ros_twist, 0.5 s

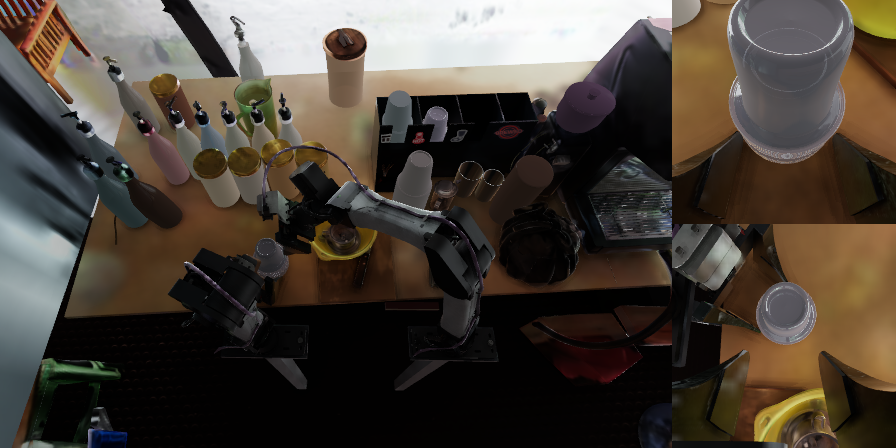R 216 179 149, -10 77 -63, 99 12 -2, 67. L 182 249 20, 86 -44 -27, -46 -89 1, 87. Camera -194 37 986, 48 2 -88, 2 -100 -2

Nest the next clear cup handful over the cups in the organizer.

right_twist: {linear: {x: -0.001, y: 0.012, z: -0.011}, angular: {x: 0.01, y: 0.00, z: 0.00}}
right_gripper: {position: 0.075}
left_twist: {linear: {x: 0.000, y: 0.000, z: 0.000}, angular: {x: 0.00, y: 0.00, z: 0.00}}
left_gripper: {position: 0.087}
